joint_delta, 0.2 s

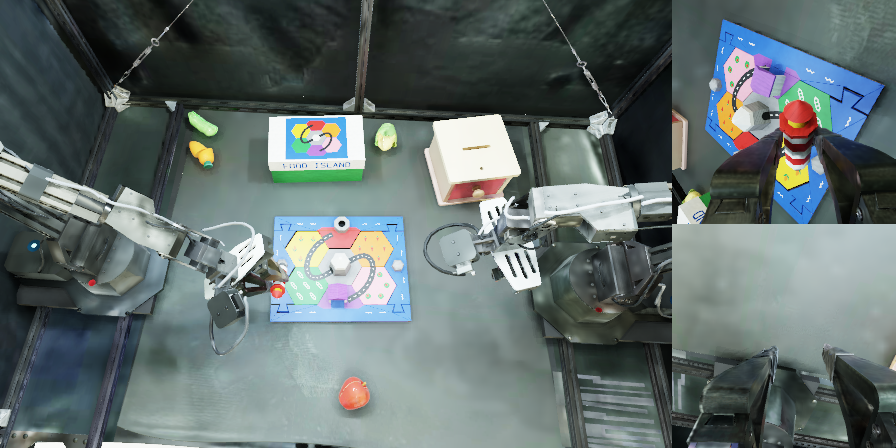R joints -2 -23 39 0 74 -16, 4 -248 152, -1 0 -100, 96 27 0, 34. L joints -9 -18 57 16 9 44, -37 130 99, -6 -66 -75, -40 71 -59, 22. Camera -271 19 890, 41 1 -91, 5 -100 1

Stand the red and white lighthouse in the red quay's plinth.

R500500500500500500501 L548500516491443444478
